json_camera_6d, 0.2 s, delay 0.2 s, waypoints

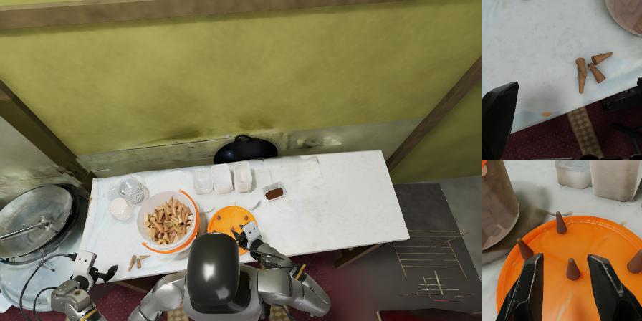R -11 258 1013, -61 -32 72, 77 -44 45, 31. L -453 344 900, 14 -14 98, 98 15 -12, 82. Camera 1114, 0 -52 -86
{"right": {"position": [-0.011, 0.258, 1.013], "rotation": [-0.177, -0.836, -0.520, 0.774, -0.445, 0.451], "gripper": 0.031}, "left": {"position": [-0.453, 0.344, 0.900], "rotation": [0.125, -0.979, -0.162, 0.982, 0.145, -0.120], "gripper": 0.082}}

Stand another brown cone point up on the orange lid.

{"right": {"position": [-0.011, 0.258, 1.013], "rotation": [-0.176, -0.837, -0.518, 0.770, -0.445, 0.458], "gripper": 0.031}, "left": {"position": [-0.452, 0.348, 0.906], "rotation": [0.087, -0.985, -0.148, 0.990, 0.102, -0.099], "gripper": 0.082}}
